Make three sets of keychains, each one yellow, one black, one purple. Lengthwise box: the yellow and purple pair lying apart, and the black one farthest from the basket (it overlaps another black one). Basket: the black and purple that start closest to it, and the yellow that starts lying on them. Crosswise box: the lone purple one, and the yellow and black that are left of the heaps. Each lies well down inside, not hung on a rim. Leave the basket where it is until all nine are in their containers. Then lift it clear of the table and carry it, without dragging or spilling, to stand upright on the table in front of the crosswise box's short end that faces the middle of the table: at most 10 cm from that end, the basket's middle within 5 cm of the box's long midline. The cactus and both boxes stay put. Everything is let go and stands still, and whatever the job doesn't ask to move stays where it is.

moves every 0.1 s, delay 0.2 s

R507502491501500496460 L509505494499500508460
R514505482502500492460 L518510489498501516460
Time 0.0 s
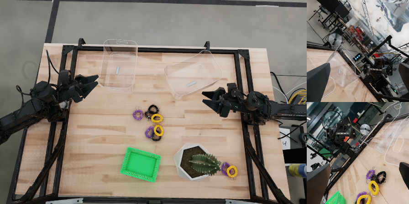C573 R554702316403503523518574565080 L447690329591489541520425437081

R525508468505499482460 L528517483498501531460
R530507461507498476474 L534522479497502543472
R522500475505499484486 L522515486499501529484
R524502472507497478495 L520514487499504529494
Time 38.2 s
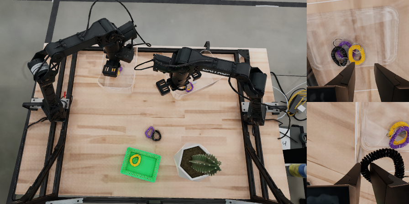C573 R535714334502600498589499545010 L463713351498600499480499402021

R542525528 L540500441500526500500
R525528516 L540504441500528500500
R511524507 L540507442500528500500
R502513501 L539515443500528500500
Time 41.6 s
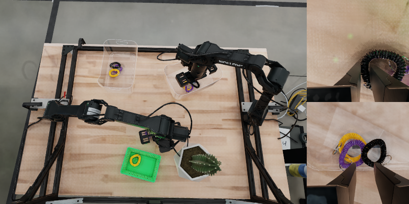C573 R551723346502600498590500544020 L512741280504600500403504475009

R500481501 L499475500500500497491
R500493500 L499491500
hold
hold
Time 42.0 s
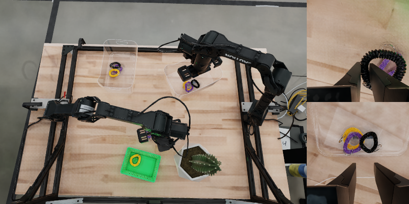C573 R552713345502600497590499545020 L512732280508600499403508475009

hold
hold
L496495491500502499491
L493491483499503499491
L486486466499509499491
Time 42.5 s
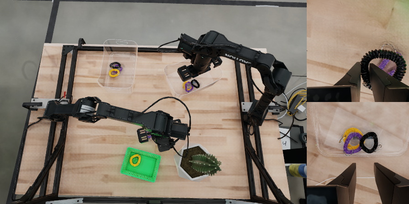C573 R552713345502600497590499545020 L511731280508600499403508476009

L482484456500513500491
L478490447500516500491
L478494444500517500491
L479508447501514501491
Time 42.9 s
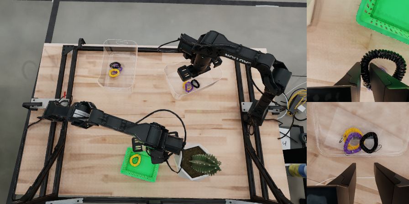C573 R552713345502600497590499545020 L505726263509600497401508492009

L480518450501510502491
L486529467502504504491
L493533483502501505491
L498529495502500504491
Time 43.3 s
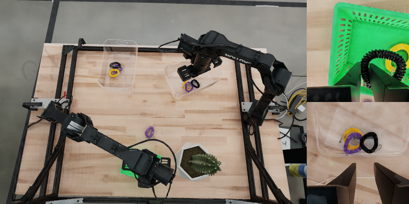C573 R552713345502600497590499545020 L497732244506600497400506507009

L499522498
L500511500500500501514
L500504500500500501511
L501498500500500500509
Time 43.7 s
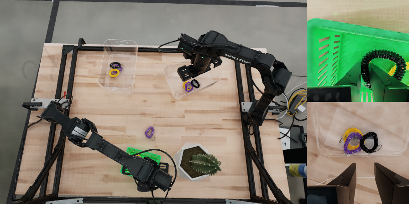C573 R552713345502600497589499545020 L497741243503600499400503507010

hold
hold
hold
L500488499499500498500
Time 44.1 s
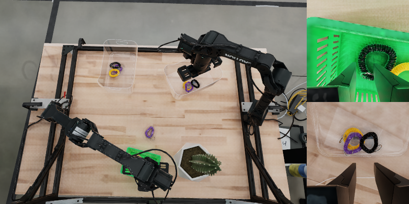C573 R552713345502600497589499545020 L496741243502600499400502507019

L501477500498500497500
L500466500497500495500
L500461501497500494500
L500472509499501497500
L500485517501502501500
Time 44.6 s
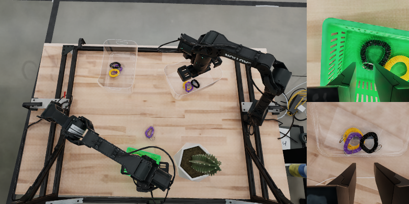C573 R552713345502600497589499545020 L497729243508600496401508507019

L499495536503503505500
L499498550505504507500
L499503560504506506500
L499505563503507505500
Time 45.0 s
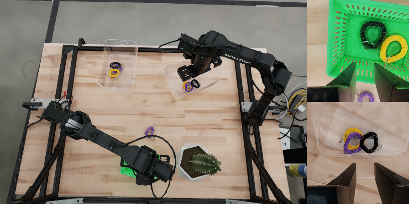C573 R552713345502600497589499545020 L497725256503600499401503510019

L500511560501506503500
L499516556501506502500
L499515540500504501500
L499511527
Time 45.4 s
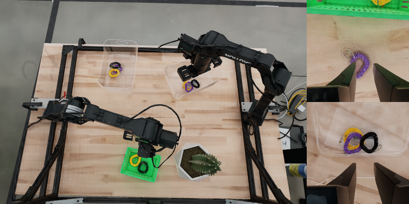C573 R552713345502600497589499545020 L497729280497600501402497518019

L500504512
L499501503
hold
hold
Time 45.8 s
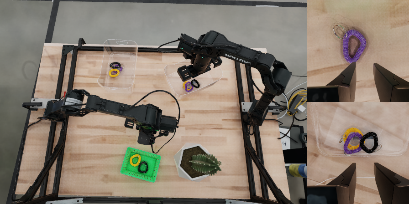C573 R552713345502600497589499545020 L496732287497600501402497520019

hold
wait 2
L498510496500503500500
L498519491501505500500
L498527492501504500500
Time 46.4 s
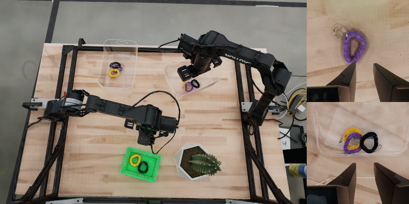C573 R552713345502600497589499545020 L496733287497600501402497521019

L499529496
L499525500
L500519500
L501509500500500500480
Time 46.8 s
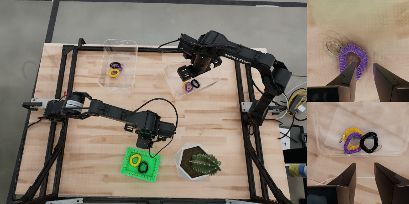C573 R552713345502600497589499545020 L495743284497600501403497525019

L500503500500500500480
L500500500500500500490
L500500500500500500491
L500500500500500500491
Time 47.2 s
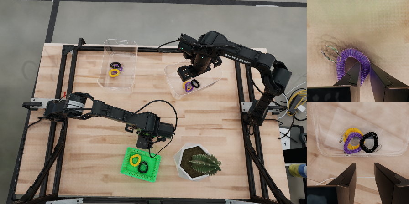C573 R552713345502600497589499545020 L495745284497600501403497525010

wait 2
L500489500
L500477500
L500466500
L500461500
L500475500
L500492500
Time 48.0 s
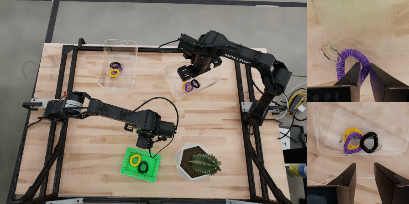C573 R552713345502600497589499545020 L496734284498600501403497525010

hold
hold
hold
hold
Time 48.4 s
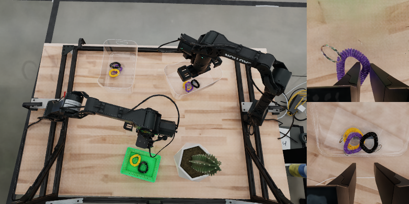C573 R552713345502600497589499545020 L496732284497600501403497525010

L499494489
L499488478500501499491
L499484458
L497483446499502499491
L496488438499502498491
L497495437498503497491
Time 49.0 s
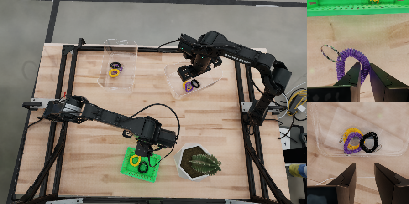C573 R552713345502600497589499545020 L496726269499600501403499526010

L498506451498502497491
L498512466
L499527485501500501491
L499537495502500503491
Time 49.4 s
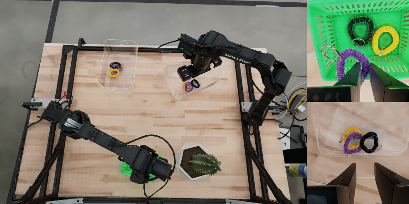C573 R552713345502600497589499545020 L494727249502600499404503529010

L500535500502500503491
L500527501
L500512500500500501514
L499504500500500501511
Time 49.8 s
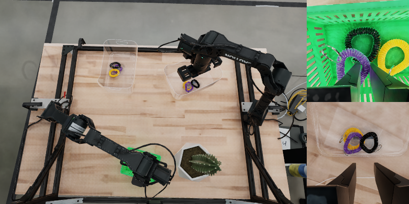C573 R552713345502600497589499545020 L494740248499600501404499529010

L500499500500500500508
hold
hold
hold
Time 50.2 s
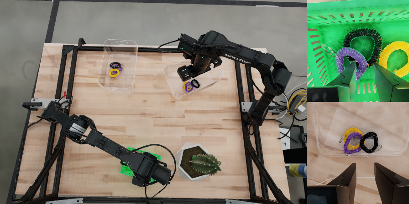C573 R552713345502600497589499545020 L494741248498600501404498529019

L500487500500500499510
L500473500499500498510
L501462499498500495507
L500460500497500494500
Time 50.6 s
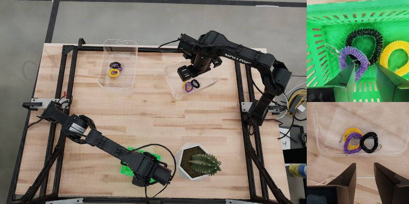C573 R552713345502600497589499545020 L494736248500600501404500529028

L487474502498499495500
L474488504500499497500
L457498507499498493500
L446499510497497488500
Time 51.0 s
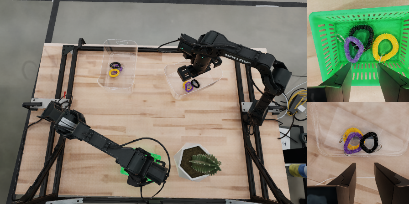C573 R552713345502600497589499545020 L489725249506600498404506528029

L454500509497498489500
L469499506498499493500
L485500503
L494501501
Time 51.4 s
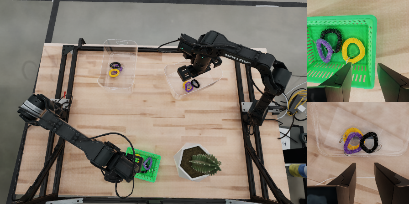C573 R552713345502600497589499545020 L472724252519598496405520525029

hold
hold
hold
L502507499500499500500
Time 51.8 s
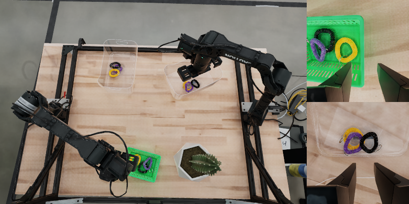C573 R552713345502600497589499545020 L470724252520598496405520525029

L505516498500498500500
L505522498
L504523498
L504520499
L503517500
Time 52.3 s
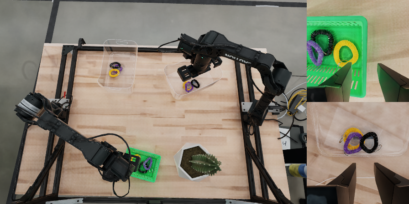C573 R552713345502600497589499545020 L472732252520598496405520523029

L502510500501500500471
L500503500500500500471
L500500500500500500482
hold
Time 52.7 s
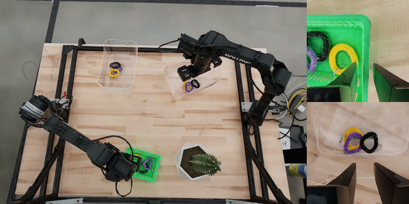C573 R552713345502600497589499545020 L473736252520598496405520523004

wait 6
L500488500
L500477500
L500472500
L500472500
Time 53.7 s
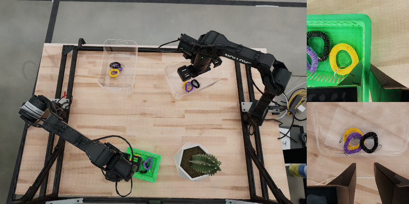C573 R552713345502600497589499545020 L473732252520598496405520523005

L500483499
L500494500
hold
hold
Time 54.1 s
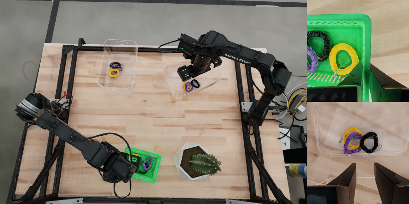C573 R552713345502600497589499545020 L473725252520598496405520523005

L495500509
L490501517500499500496
L482501531500498500496
L477501539500497500496
L472501546500496501496
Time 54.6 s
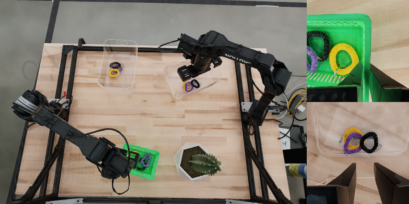C573 R552713345502600497589499545020 L469725258520598497405520522005

L471501549500496500496
L470501550500495500496
L470501550500495500496
L470501549500495500496
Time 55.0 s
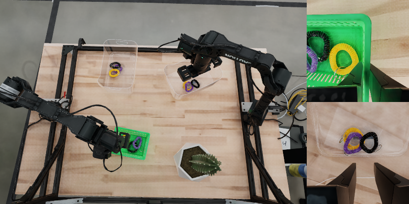C573 R552713345502600497589499545020 L458725277520598498403520516005

L470502550500495500496
L470501550500496500496
L470501550500496500496
L476510541
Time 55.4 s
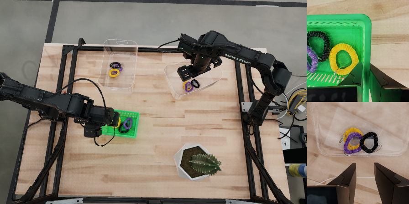C573 R552713345502600497589499545020 L446725298521598499403521509005

L481519532
L490523516
L496522506
L499518500
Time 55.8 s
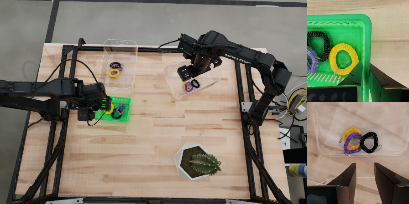C573 R552713345502600497589499545020 L438730311520598499402520508005

L499514500
L500506500500500500526
L500502500500500500526
L500500500500500500520
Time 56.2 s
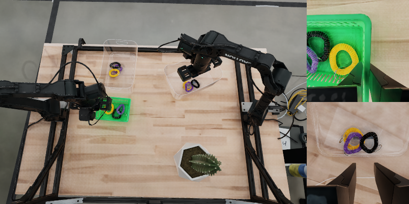C573 R552713345502600497589499545020 L438736311521598499402521507009

hold
hold
hold
hold
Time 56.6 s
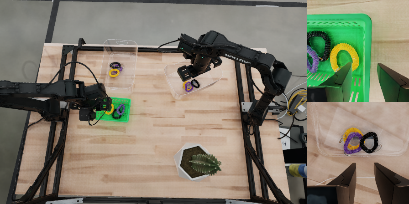C573 R552713345502600497589499545020 L438736311521598499402521507029

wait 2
L498491500
L495481500
L493468500
L491460501
L492464501
L493472500
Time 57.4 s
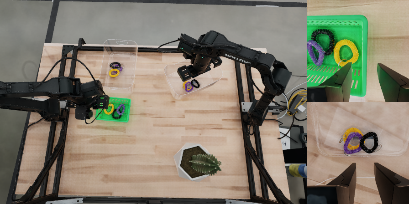C573 R552713345502600497589499545020 L436725311521598499402521507029

L497486500
L499495500
hold
hold
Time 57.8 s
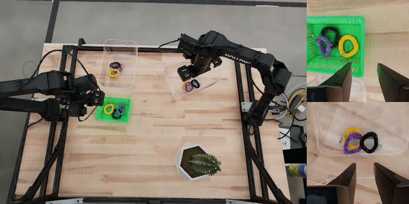C573 R552713345502600497589499545020 L434718311521598499402521507029

hold
hold
hold
hold
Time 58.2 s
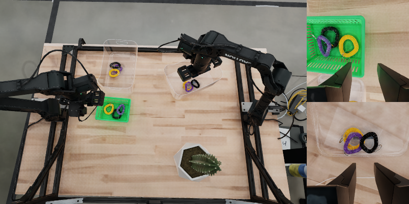C573 R552713345502600497589499545020 L434718311521598499402521507029

hold
hold
hold
hold
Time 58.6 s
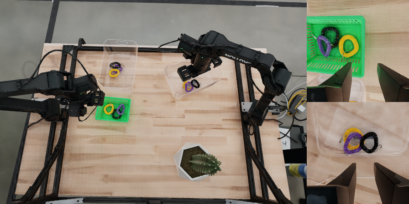C573 R552713345502600497589499545020 L434718311521598499402521507029

hold
hold
hold
hold
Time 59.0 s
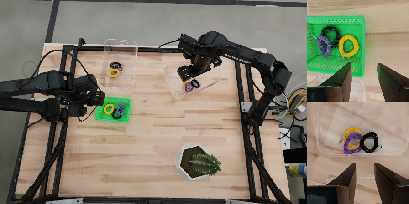C573 R552713345502600497589499545020 L434718311521598499402521507029

done
